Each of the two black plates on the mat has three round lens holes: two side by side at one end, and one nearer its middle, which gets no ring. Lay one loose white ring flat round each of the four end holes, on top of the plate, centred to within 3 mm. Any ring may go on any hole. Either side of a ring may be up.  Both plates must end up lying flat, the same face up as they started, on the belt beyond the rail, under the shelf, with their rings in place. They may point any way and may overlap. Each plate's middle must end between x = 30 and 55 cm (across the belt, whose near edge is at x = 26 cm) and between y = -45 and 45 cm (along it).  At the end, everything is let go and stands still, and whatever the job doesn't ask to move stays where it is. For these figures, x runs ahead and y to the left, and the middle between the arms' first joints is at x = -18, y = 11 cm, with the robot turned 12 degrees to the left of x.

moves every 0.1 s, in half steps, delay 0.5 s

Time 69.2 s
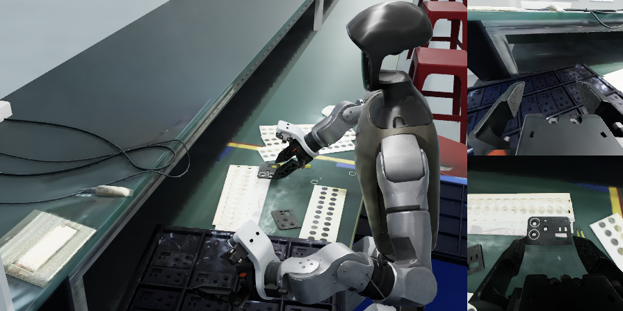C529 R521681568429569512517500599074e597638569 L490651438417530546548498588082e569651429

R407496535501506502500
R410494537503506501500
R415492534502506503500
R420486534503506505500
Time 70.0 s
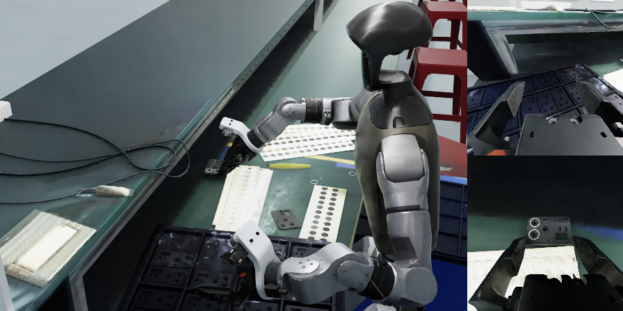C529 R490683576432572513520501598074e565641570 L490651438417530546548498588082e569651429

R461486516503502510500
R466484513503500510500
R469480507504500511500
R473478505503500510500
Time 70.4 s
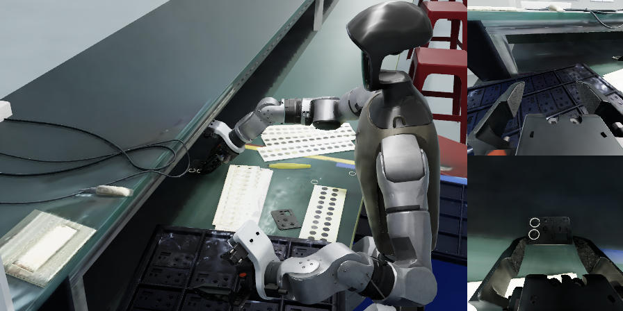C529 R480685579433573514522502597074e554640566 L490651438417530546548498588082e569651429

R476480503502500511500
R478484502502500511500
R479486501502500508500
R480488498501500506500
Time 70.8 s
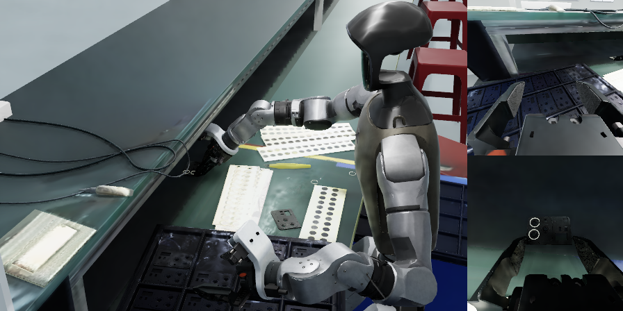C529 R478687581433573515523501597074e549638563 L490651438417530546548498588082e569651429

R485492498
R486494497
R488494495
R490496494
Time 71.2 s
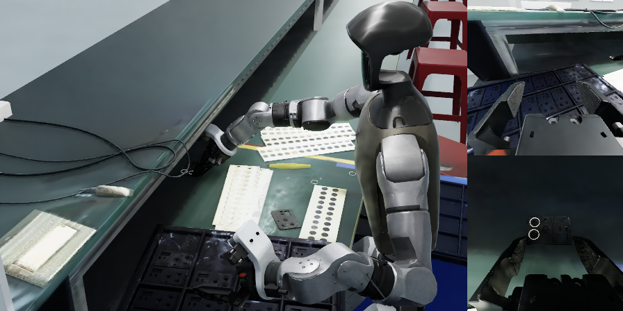C529 R476688582432571516524501597074e548638562 L490651438417530546548498588082e569651429

R491496493
R491496493
R493496492
R493496492
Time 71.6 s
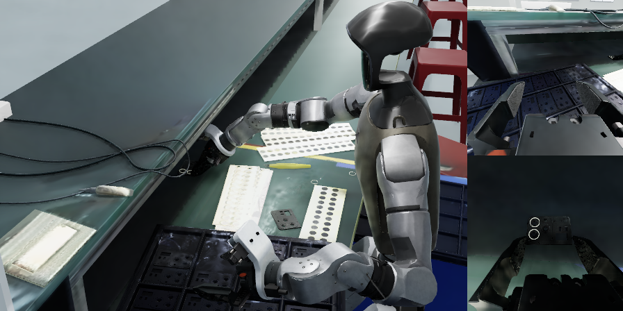C529 R476688582431570517524501597074e548638562 L490651438417530546548498588082e569651429

R493496492
R493494492
R493496492
R493496492
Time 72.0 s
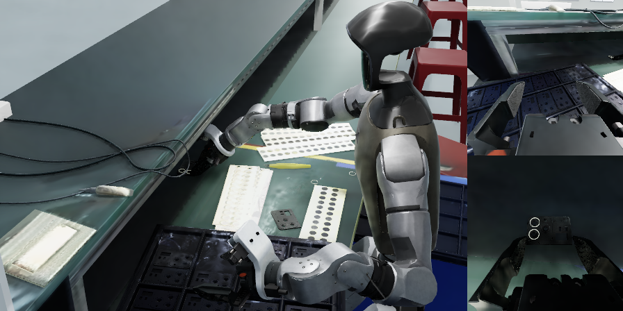C529 R475688582430570517524501597074e547638562 L490651438417530546548498588082e569651429

R492490495499498503514
R496486498499498503509
R492474498499498503506
R489462504
R488456507502498503500
R485448506501496506500
R490442503502492511500
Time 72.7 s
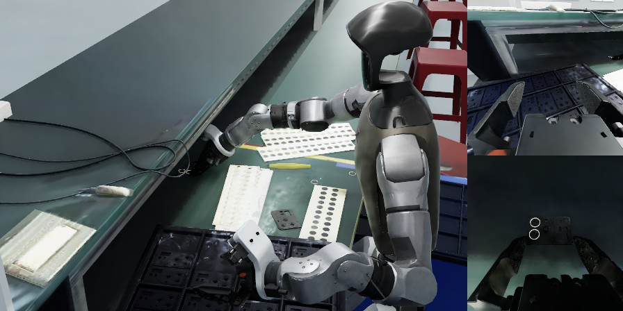C529 R475688581430570516523501597081e548638562 L490651438417530546548498588082e569651429

R502446499501490509500
R522450494500484512500
R537454492500478512500
R559456490500472512500
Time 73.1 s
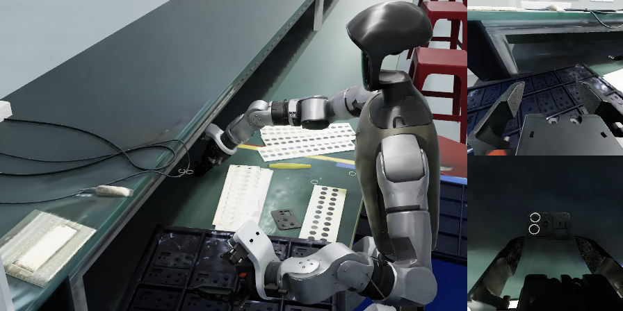C529 R477686582433573515522499598082e549638564 L490651438417530546548498588082e569651429

R563454481498466513500
R569456480498464515500
R565450484499466517500
R559448486500468519500
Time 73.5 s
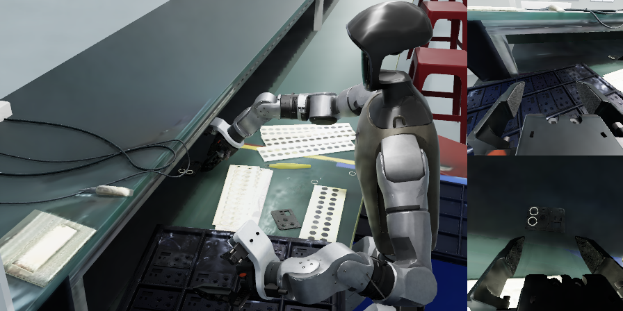C529 R486685583435575511514498599082e558637569 L490651438417530546548498588082e569651429

R548444488499468522500
R546450487498468520500
R543450493501468521500
R551454495504468519500
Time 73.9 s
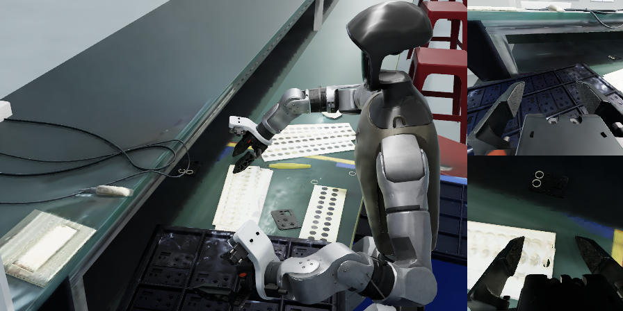C529 R505685582436577497496500600082e575633575 L490651438417530546548498588082e569651429

R555454498504466519500
R572458497505460516500
R589462496505454516500
R606466498506450515500
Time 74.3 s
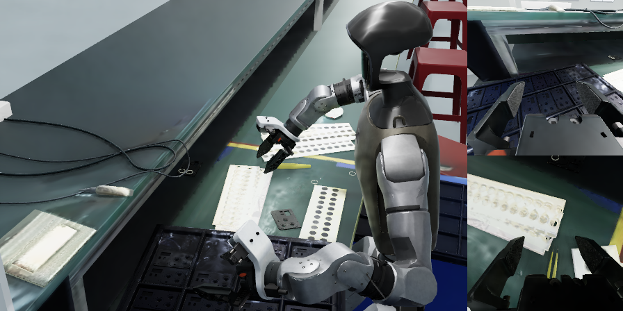C529 R522684579438576484479504598082e589625577 L490651438417530546548498588082e569651429

R611470499506448515500
R622478497507448512500
R632484498507448508500
R614494500508456505500e520516483
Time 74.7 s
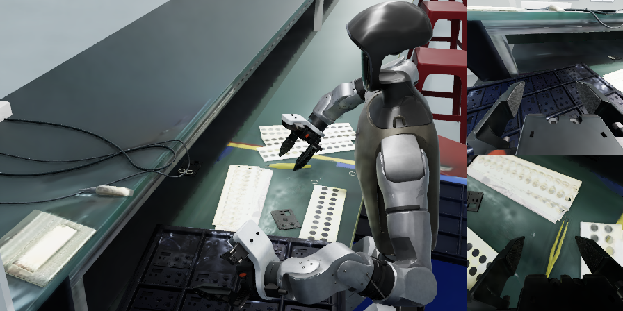C529 R540681578441575470460505592082e600620574 L490651438417530546548498588082e569651429

R597504503507464503500
R559514502505474504500
R533522504504482502500
R516518504504488500500
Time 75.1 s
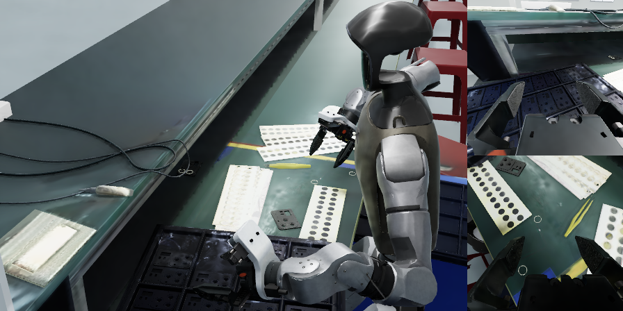C529 R563679576449573455436502576082e608620569 L490651438417530546548498588082e569651429

R509512507504492500500
R506504506504496502500
R499498505e492494507
R499496505e493490509
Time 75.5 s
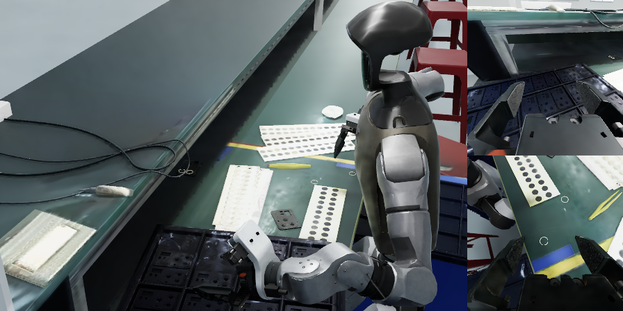C529 R575682576456573448424500565082e610624567 L490651438417531546548498588082e569651429

R497494507
R497494507
R495492508
R495494508
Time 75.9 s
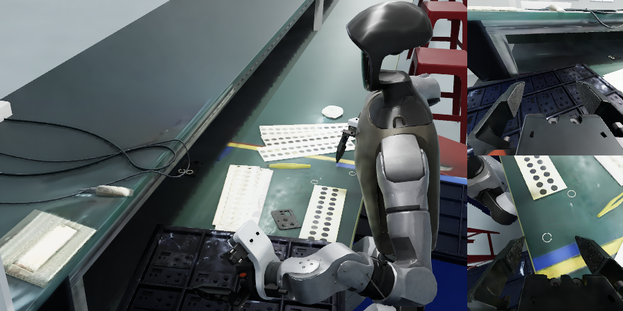C529 R577684575459574446422502562082e609627567 L490651438417531546548498588082e569651429

R496496505
hold
hold
hold
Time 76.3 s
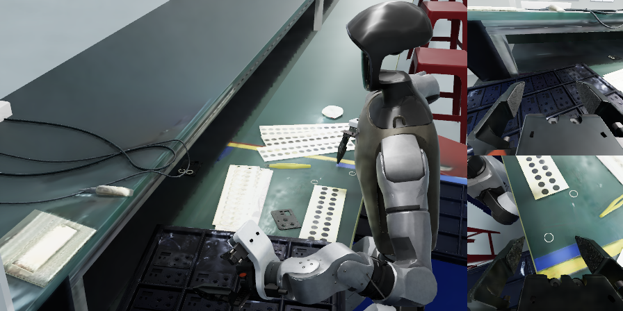C529 R577684576458573447422501562082e608626568 L490651438417531546548498588082e569651429

hold
hold
R502504499500500500460
R502508496500500500460
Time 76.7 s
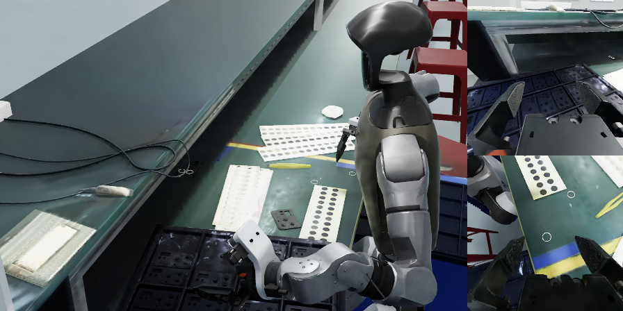C529 R576684576457573447422499562082e608626568 L490651438417531546548498588082e569651429

R503512493500500500460
R507514491499498498477
R505516492499498498489
R504516495
R506516494
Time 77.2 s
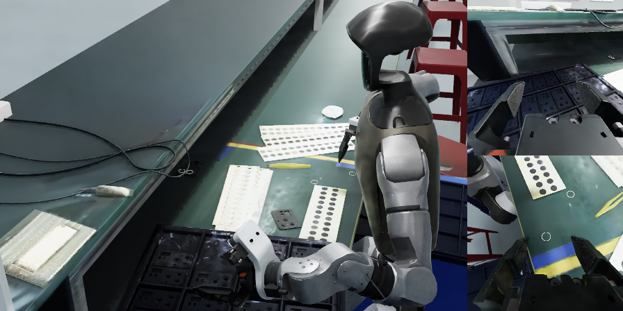C529 R576684576457573448422498562049e608626568 L490651438417531546548498588082e569651429

R506512494
R506510494e494498506
R504508495e492498507
R501504497
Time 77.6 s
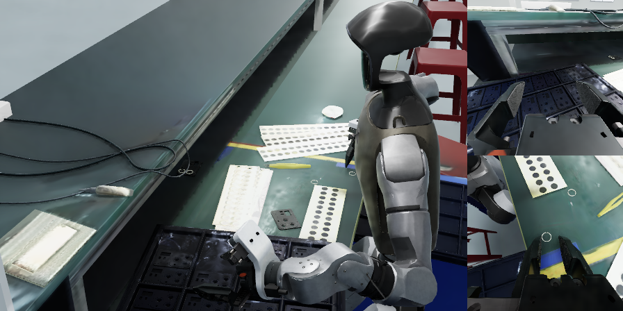C529 R576686576457573448422498562026e608627568 L490651438417531546548498588082e569651429

R501504497
R501504497
R501504497
R501504497
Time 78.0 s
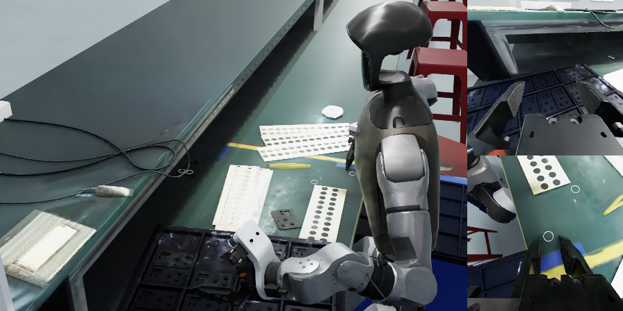C529 R577687576458574447421499561026e607628568 L490651438417531546548498588082e569651429

R501504497
R501504497
R501504497
R501502497499502498488
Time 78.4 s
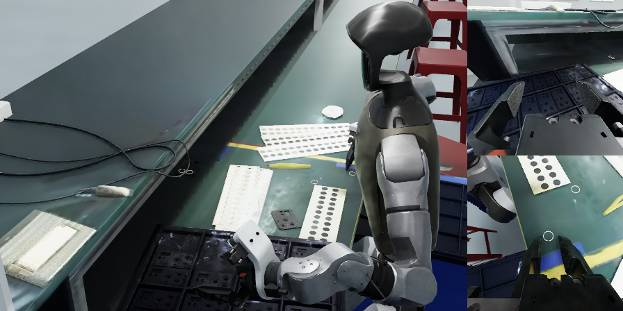C529 R577687576458574447421498561026e606628569 L490651438417531546548498588082e569651429

R501500497499502498488
R497500499500502500493
hold
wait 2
R500492500
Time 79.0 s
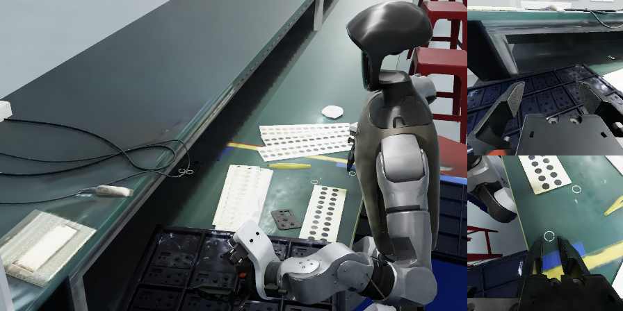C529 R577687575458574447421499562016e606628569 L490651438417531546548498588082e569651429

R500482500
R496468493
R487462489
R472466472
R459474462
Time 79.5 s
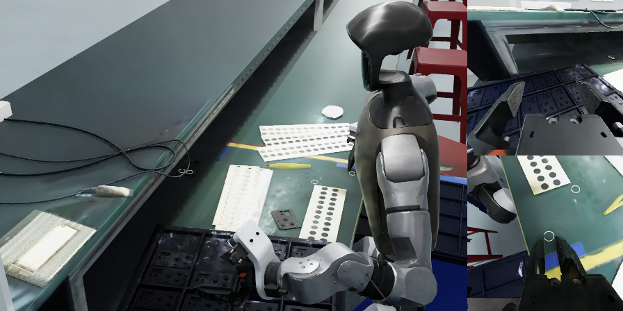C529 R577687575457574448422499562016e607626569 L490651438417531546548498588082e569651429

R450486448
R445494442499496503500
R442500434
R440500431
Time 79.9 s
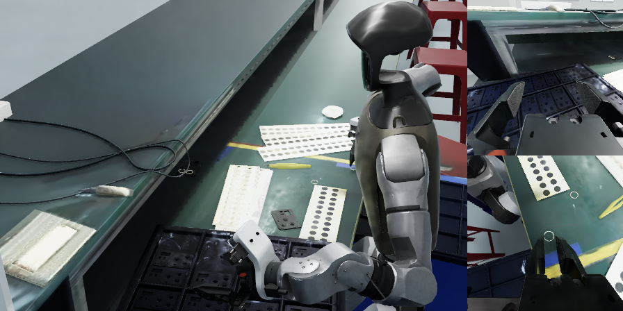C529 R576682574458575448422500562016e608619569 L490651438417531546548498588082e569651429

R436500424
R430500418
R424500408
R420498401498498501500
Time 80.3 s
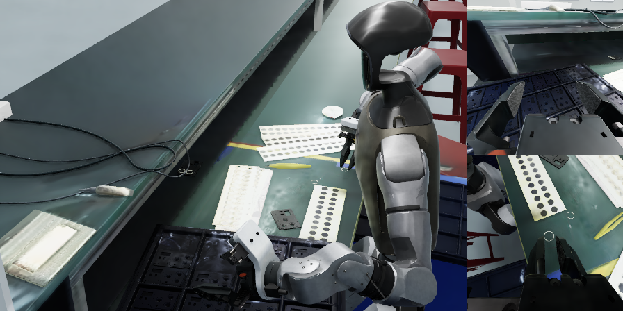C529 R567680565458574448421499562016e606611570 L490651438417531546548498588082e569651429

R430498409
R448500424e431508520
R465502442497502495500e448514515
R479504449497502490500
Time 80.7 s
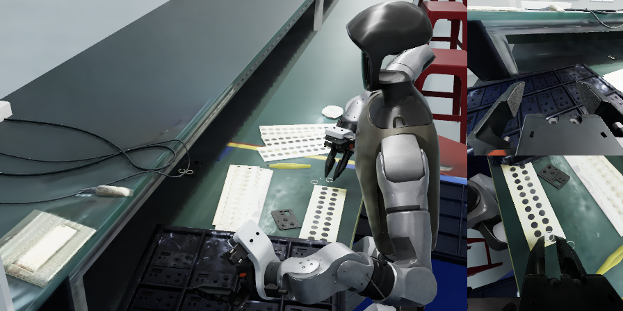C529 R555680552459575448420499561016e600609573 L490651438417531546548498588082e569651429

R484506454495504491500
R486508453497502490500
R482508450498500492500
R478506448499496494500
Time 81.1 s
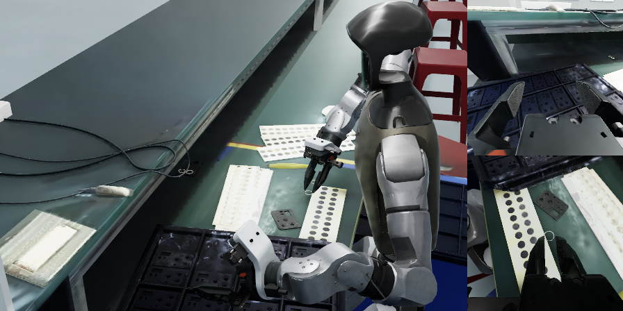C529 R542679538458574447419496559016e590611577 L490651438417531546548498588082e569651429

R478506448499496494500
R478506451500496496500
R480512458500496496500
R483518464
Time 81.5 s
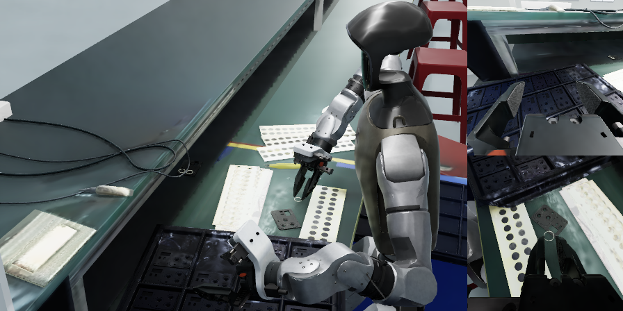C529 R536679531457573447421498561016e586619578 L490651438417531546548498588082e569651429

R487518475
R493518488
R496508493
R491498493500496504500
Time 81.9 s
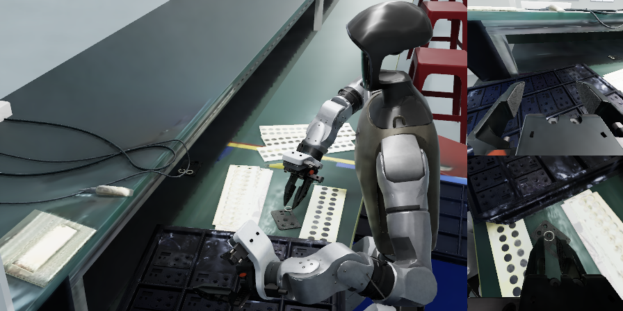C529 R530680523459574446420500560016e580630577 L490651438417531546548498588082e569651429

R492490491499496505500
R492488491499496505500
R492488491499496505500
R494488490499496505500
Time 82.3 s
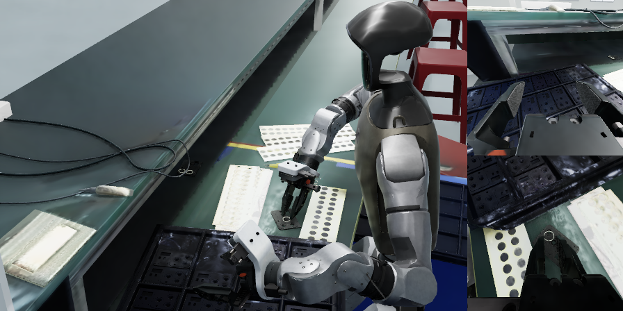C529 R530685521462575447421503561016e577635575 L490651438417531546548498588082e569651429

R495490491
R497494495
R497496499
hold
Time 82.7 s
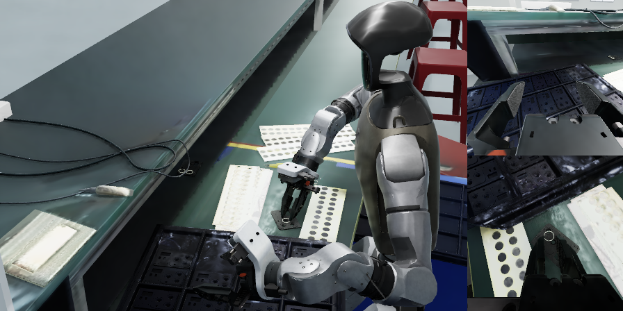C529 R530684520462575447420502560016e577636575 L490651438417531546548498588082e569651429

hold
hold
hold
R496506498
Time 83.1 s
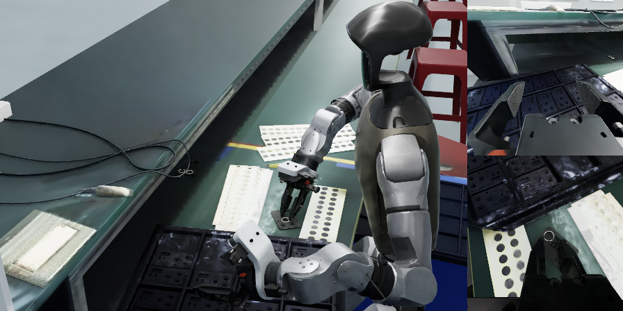C529 R529683519461575446420501559016e576636575 L490651438417531546548498588082e569651429

R494512494
R494514494
R500516500
R501512502
R502508499
R503506498
R502504499
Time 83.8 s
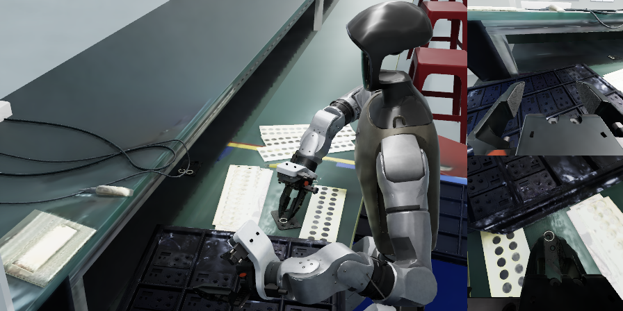C529 R528684518460574445419500559016e576637574 L490651438417531546548498588082e569651429

R502504499
R502504499
hold
hold
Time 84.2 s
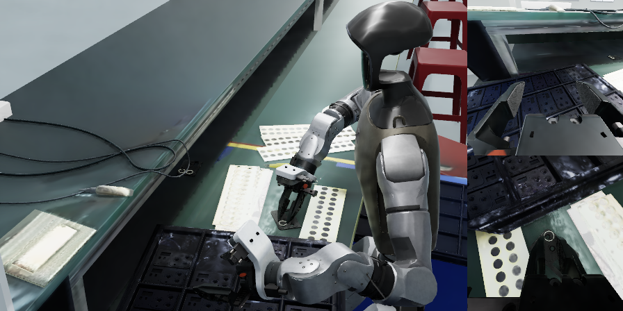C529 R528685519460574446420500559016e576638574 L490651438417531546548498588082e569651429

hold
hold
R500496500500500500510
R500490500500500500510
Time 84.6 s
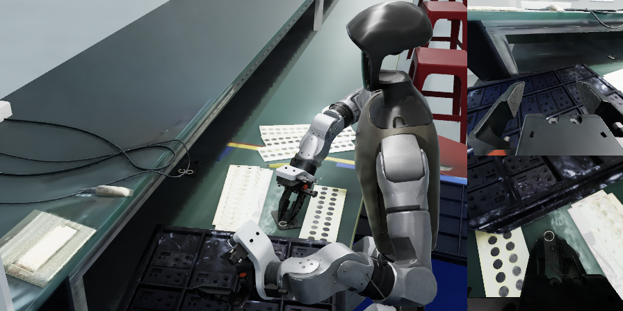C529 R528686519461574446420501559016e576638574 L490651438417531546548498588082e569651429

R502480503500500500506
R502470508
R513470525
R523474542
R528480555498502501500
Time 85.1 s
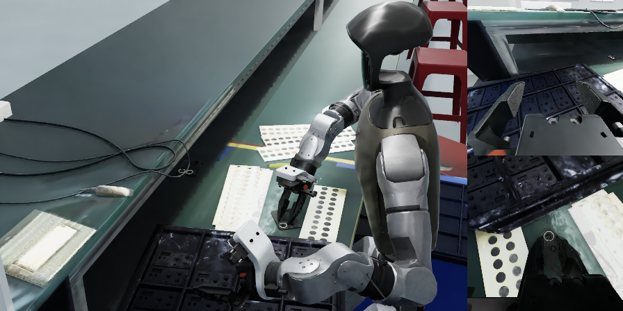C529 R528685519460574446419500559025e576637574 L490651438417531546548498588082e569651429

R525482557496502505500
R520486558496502505500
R511486558496500509500
R510486557498500508500
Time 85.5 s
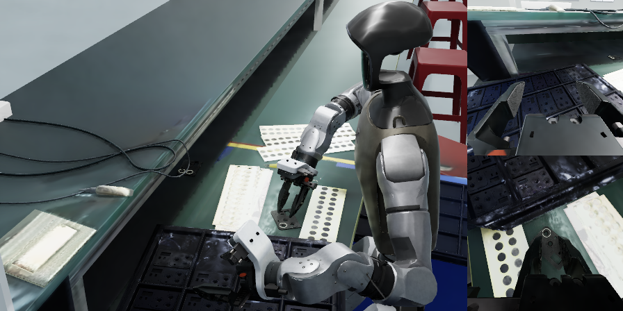C529 R531682524461576448420500560025e579631576 L490651438417531546548498588082e569651429

R510488557499500510500e495436496
R510486559499500510500e485440495
R516490565500500507500
R520488581499502510500
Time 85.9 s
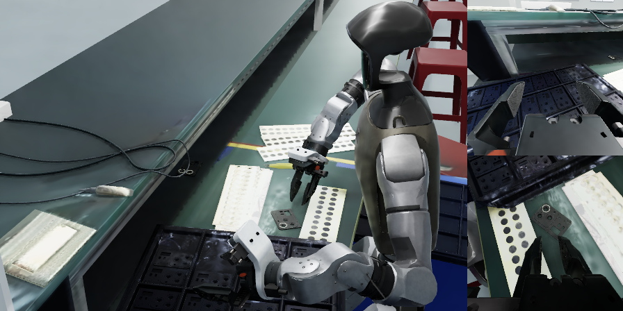C529 R538681534462576447421504561025e585618578 L490651438417531546548498588082e569651429

R526488599501502509500
R522492596502502511500
R524502583
R525516557
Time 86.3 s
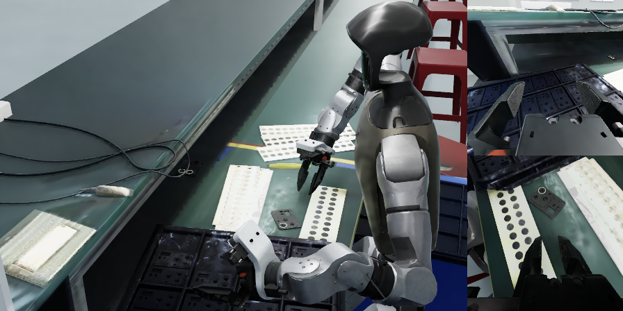C529 R544681545462576447421503561025e587609577 L490651438417531546548498588082e569651429

R531528540501502495500
R525526522502502492500
R520522514502502492500
R512514509501502495500
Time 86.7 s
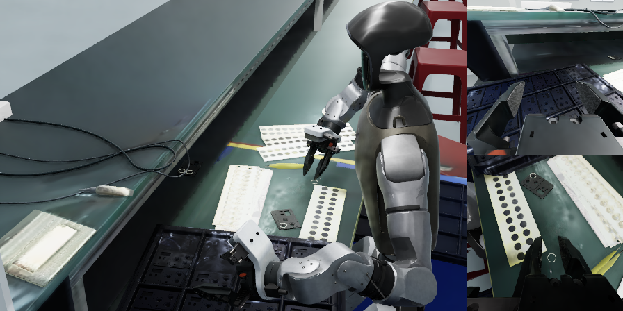C529 R547679559456572446422498562025e591609577 L490651438417531546548498588082e569651429

R508508509
R508506509
R507504508
R506504506
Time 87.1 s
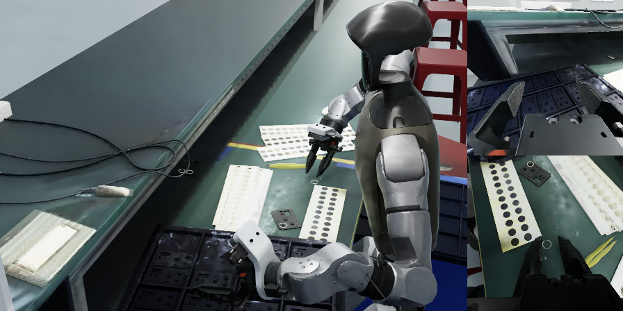C529 R550683563458573446421499561025e593613576 L490651438417531546548498588082e569651429

R504504507
R503502505
R503502505
hold
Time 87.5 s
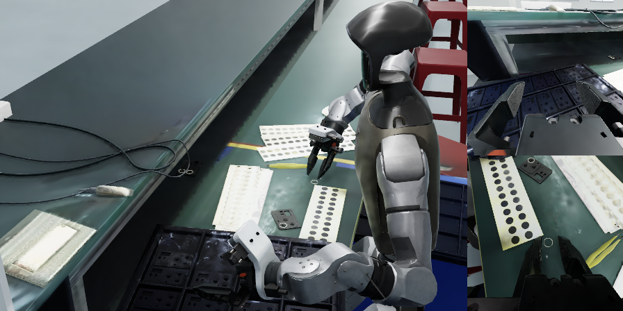C529 R550683564458573446421499561025e594614576 L490651438417531546548498588082e569651429

hold
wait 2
R502510503
R506518506
R509522504
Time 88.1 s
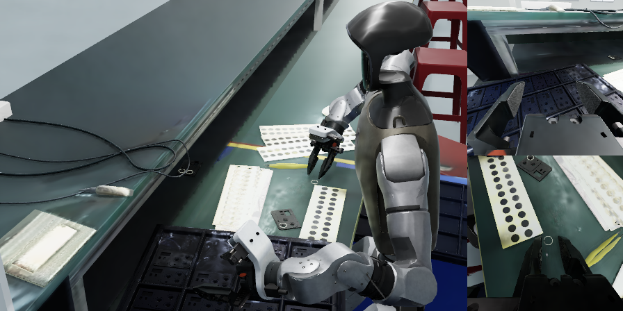C529 R550684564458574447421499562025e594614576 L490651438417531546548498588082e569651429

R513522502
R509516499
R507512500
R506508499
R503504498
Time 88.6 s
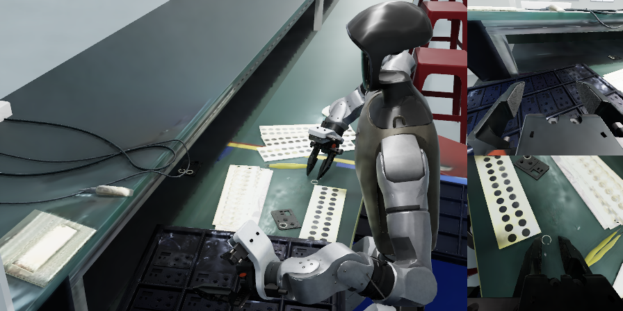C529 R550686565457573447422499563025e594616576 L490651438417531546548498588082e569651429

R503504498
R506504499
R504504500
R503502498
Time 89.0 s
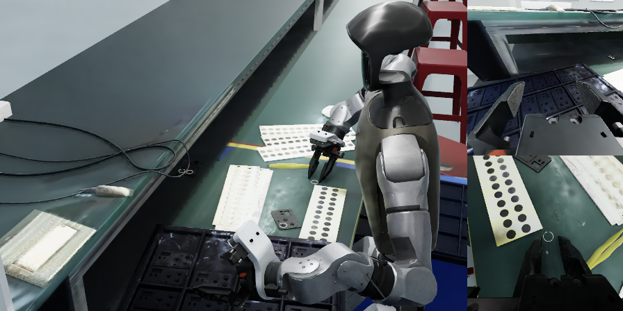C529 R551687565457573447422499562025e595618576 L490651438417531546548498588082e569651429

R503502498
R504502500
hold
R500502500502500499489
R500502500502500499489
R499502503502502499493
R499502503
R499500503
R499500503
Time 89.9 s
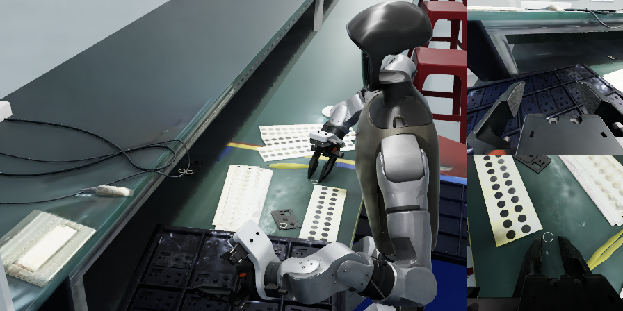C529 R551687565457573447422500562021e595619576 L490651438417531546548498588082e569651429

R499488503497500502500
R498476504491496505500
R487464482487494510500
R469454463486496515500
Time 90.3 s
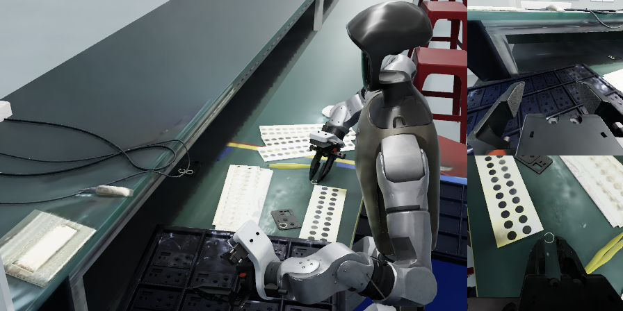C529 R551687564457573447422499562016e595618576 L490651438417531546548498588082e569651429

R454464427487500513500
R440476407489504513500
R442488395494508506500
R452496389500508500500
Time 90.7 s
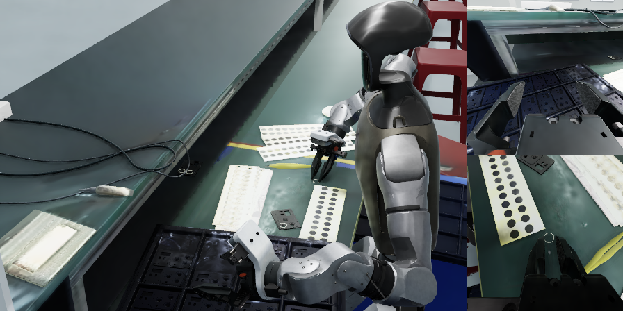C529 R551685565458571444421500561016e595617576 L490651438417531546548498588082e569651429

R459498387504512495500
R467500385507514491500
R476500393507514489500
R489506399509514483500
